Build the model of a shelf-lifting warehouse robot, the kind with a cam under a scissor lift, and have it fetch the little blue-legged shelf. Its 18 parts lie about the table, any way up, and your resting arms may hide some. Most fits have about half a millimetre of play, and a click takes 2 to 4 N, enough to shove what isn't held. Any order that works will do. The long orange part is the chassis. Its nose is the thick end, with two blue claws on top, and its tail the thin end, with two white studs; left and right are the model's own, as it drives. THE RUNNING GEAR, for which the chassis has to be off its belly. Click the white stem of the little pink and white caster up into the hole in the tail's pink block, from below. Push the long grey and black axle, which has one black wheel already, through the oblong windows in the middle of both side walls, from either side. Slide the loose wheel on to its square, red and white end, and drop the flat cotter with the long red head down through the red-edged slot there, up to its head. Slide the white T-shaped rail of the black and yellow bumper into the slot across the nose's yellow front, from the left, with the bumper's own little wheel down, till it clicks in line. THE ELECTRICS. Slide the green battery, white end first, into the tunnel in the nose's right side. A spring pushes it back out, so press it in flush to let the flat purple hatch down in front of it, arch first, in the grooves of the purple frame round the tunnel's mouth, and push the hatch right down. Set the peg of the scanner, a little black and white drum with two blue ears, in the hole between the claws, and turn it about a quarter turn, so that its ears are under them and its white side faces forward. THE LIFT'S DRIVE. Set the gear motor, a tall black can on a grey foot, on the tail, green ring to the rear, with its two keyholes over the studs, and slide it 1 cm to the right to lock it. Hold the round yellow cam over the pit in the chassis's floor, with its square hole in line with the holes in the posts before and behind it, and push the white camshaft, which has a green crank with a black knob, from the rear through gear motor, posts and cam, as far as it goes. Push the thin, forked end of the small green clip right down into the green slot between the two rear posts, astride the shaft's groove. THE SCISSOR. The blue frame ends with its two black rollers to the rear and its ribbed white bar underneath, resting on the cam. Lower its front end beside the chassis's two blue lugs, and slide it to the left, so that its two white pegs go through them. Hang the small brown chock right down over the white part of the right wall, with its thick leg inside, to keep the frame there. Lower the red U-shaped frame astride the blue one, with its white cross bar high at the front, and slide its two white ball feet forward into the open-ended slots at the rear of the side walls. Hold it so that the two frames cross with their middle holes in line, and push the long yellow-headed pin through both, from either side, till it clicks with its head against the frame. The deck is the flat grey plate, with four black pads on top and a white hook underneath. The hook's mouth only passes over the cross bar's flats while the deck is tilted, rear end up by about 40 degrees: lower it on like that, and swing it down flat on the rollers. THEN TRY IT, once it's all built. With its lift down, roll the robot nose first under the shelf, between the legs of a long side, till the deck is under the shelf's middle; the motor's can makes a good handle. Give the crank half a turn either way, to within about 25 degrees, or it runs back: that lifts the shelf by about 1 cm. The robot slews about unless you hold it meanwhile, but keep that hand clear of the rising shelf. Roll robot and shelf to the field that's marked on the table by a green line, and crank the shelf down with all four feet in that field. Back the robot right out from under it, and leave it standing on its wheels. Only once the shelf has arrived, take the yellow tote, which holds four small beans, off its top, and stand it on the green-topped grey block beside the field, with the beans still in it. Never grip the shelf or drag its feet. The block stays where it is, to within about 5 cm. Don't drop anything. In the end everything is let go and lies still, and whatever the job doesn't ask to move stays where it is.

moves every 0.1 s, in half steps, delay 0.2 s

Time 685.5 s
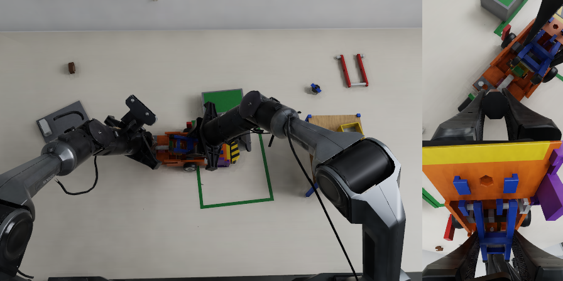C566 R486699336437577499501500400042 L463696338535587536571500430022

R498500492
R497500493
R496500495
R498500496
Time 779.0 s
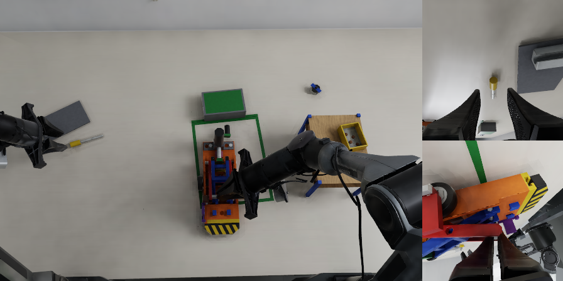C566 R504696305428566480502473404006 L406702341545587518464499593036

hold
L511512505497506505495
L519520507494512510495
L519522507493514512500
L513524506495512511500
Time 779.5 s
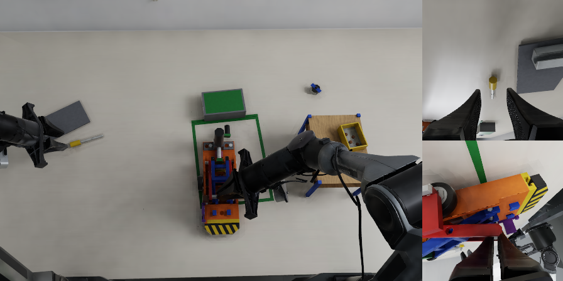C566 R504696305428566480502473404006 L407702341545588518464499593034

L504522505499506506500
L501522506
L502524504
L506522501
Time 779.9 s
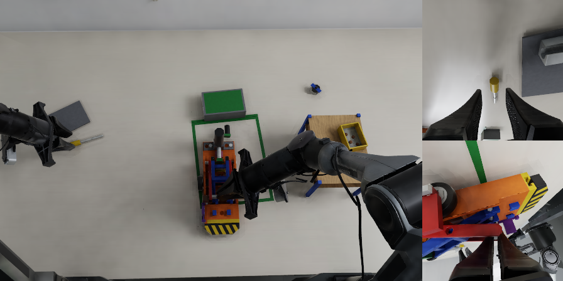C566 R504696305428566480502473404006 L410705342542590514468500595032

L507520500
L509520501
L507516500
L506512499
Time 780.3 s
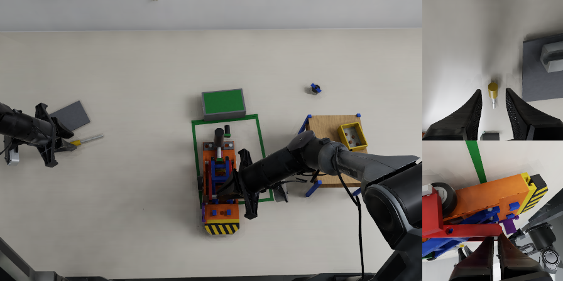C566 R504696305428566480502473404006 L410708343541590514468500595032

L504508498499504502469
L504508498499504502469
L504508498500504500483
L502506497498504499490
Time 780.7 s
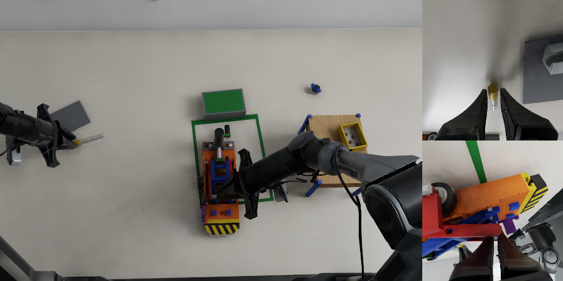C566 R504696305428566480502473404006 L410708343541590514468500595015

L501506498498504499490
L501506498497502501490
L501506498
L501506498
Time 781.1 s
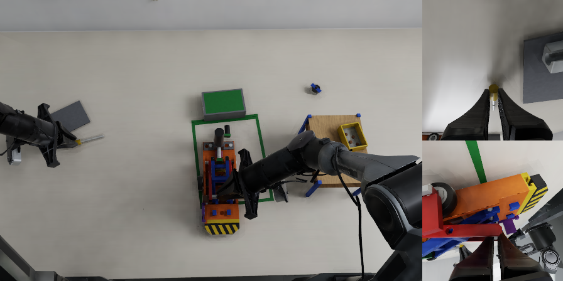C566 R504696305428566480502473404006 L411708343541590514469499595012

L501504498
L501504498
L500506496
L499504497
L499504497
L499504497
L501496498500500500490
L501486498
L522478499501502498490
L544470501501504498490
L568464497501508498490
L582458497504508498490
L575460497505504496490
